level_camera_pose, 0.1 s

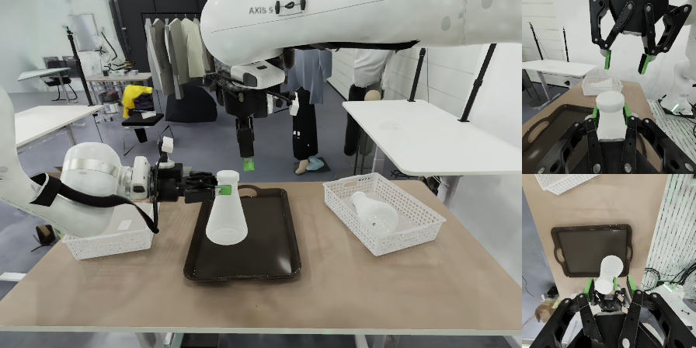R -39 271 574, 4 100 4, 7 4 -100, 65. L -95 346 589, 98 11 15, 16 -13 -98, 47. Camera 553, -2 47 88, 100 4 0
R490568393504600504507504400065 L476586397598511515516487402047

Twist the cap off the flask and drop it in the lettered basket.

R488568393502600503499503400066 L480586396599507511512492401007
